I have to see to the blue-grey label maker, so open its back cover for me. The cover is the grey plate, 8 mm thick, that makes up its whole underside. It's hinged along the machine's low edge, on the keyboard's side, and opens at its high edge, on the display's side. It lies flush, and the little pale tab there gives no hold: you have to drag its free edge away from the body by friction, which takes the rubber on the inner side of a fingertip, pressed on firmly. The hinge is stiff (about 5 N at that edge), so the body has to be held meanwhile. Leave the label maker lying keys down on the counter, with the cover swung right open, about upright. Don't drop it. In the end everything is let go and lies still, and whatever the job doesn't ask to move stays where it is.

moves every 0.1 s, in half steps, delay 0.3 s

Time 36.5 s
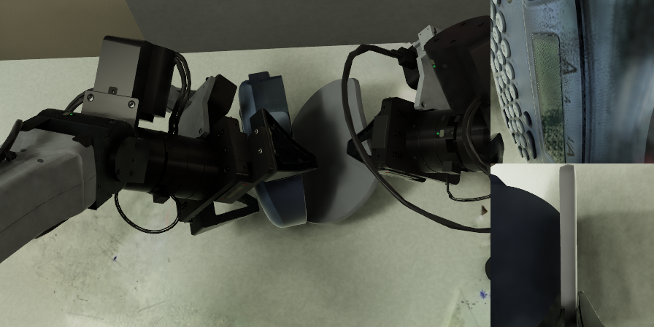C561 R499664337431562537569571508008 L480662326569572512571430509095

R526544479481506494493 L407538498494486519500
R524540479481506496493 L405538499496488519500
R524540477482504498493 L407540498496490517500
R524540477482504500493 L405544499496490519500
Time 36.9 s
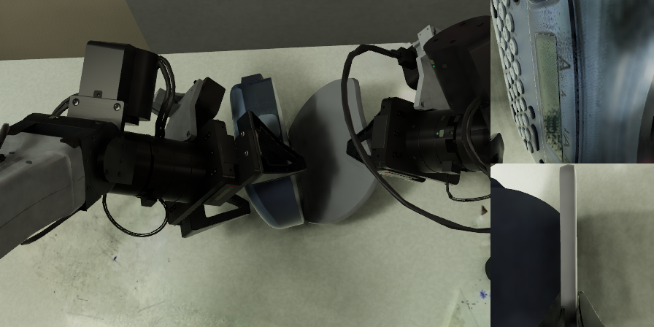C561 R499664337431562537569572508008 L477662326571570513569428509095

R522542477480504500493 L405548499498490518500
R520542478480504500493 L411554498496490519500
R520542478480504500493 L417556497496492519500
R520544478480506498493 L425558498494494521500
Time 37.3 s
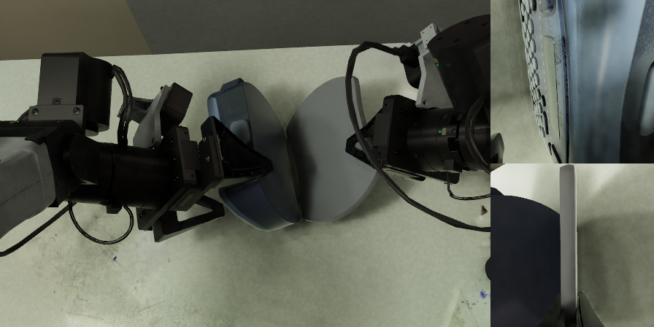C561 R499663337429560537567574508008 L469661326574566514565425508095

R521546475480506498493 L429558498494494523500
R521548475479504496493 L437558497493494525500
R521548475479504496493 L441556497493494527500
R521548475481504494493 L447554498493494529500
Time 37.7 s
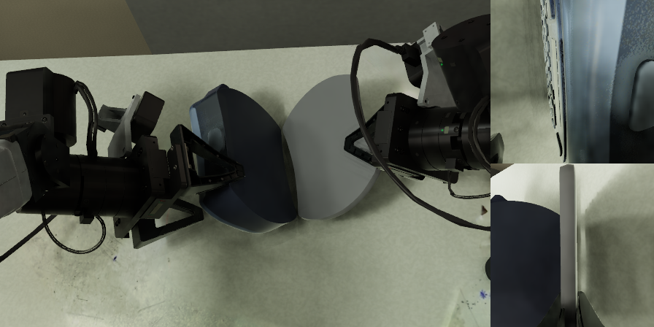C561 R499662337428558537565576508008 L463662325577561515561421507095

R522550477481504492493 L451554497491494529500
R520546480483504492493 L453552497491494529500
R518544480483502492493 L455552497491492529500
R518544480483502492493 L455552497491492531500
